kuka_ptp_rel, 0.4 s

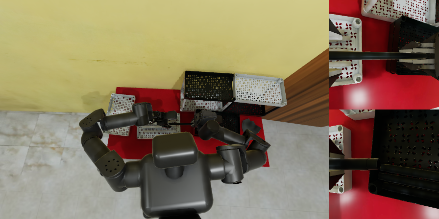R joints -9 -51 45 -139 -148 -68 -76, 275 -181 151, 2 26 -97, -100 10 0, 17. L joints -64 41 -89 -125 43 55 -21, 293 -20 175, -5 -52 -85, -99 10 0, 45. Camera 25 26 1290, 31 -2 -95, -9 -100 -1

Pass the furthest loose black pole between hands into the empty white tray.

R: PTP_REL {A1 -0.09, A2 -0.02, A3 0.09, A4 -0.03, A5 -0.06, A6 -0.06, A7 0.01}
R: GRIP(0.0)
L: PTP_REL {A1 1.71, A2 -2.08, A3 -1.60, A4 3.00, A5 -2.21, A6 -2.29, A7 0.38}
L: GRIP(46.4)
